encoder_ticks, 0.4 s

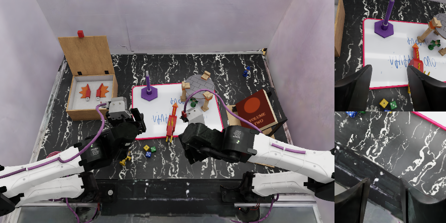R joints 73 63 62 -59 19 38, 108 -80 197, 46 35 -82, 52 -85 -7, 45. L joints -64 51 39 -15 -56 -38, 229 128 228, 96 -8 -26, -2 -97 24, 55. Camera -168 12 930, 51 -1 -86, 0 -100 1
2878,2767,2755,1382,2261,2477,45,1318,2632,2490,1874,1410,1619,55

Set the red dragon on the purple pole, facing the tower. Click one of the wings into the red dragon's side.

3052,2852,2703,1363,2496,2758,46,1463,2571,2469,1774,1495,1579,51
